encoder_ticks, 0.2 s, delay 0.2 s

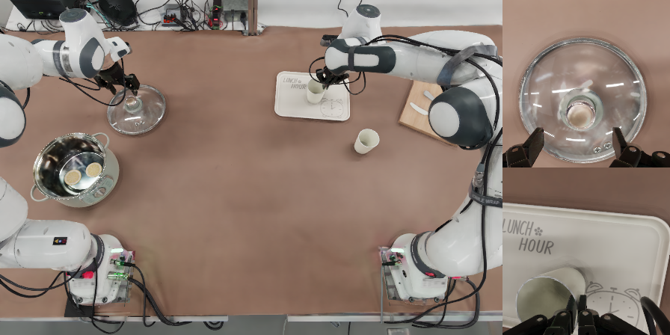R joints 16 34 3 -99 7 135 12, 632 -280 88, -1 12 -99, 6 -99 -12, 3. L joints 0 18 -4 -119 1 138 -1, 580 489 122, -1 0 -100, -6 -100 0, 74. Camera -83 8 1068, 36 1 -93, 0 -100 -1
2229,2434,2086,921,2129,3588,2186,3,2043,2249,1999,692,2063,3614,2038,74

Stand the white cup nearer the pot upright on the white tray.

2219,2445,2091,931,2165,3592,2141,0,2043,2249,1999,692,2063,3614,2038,74
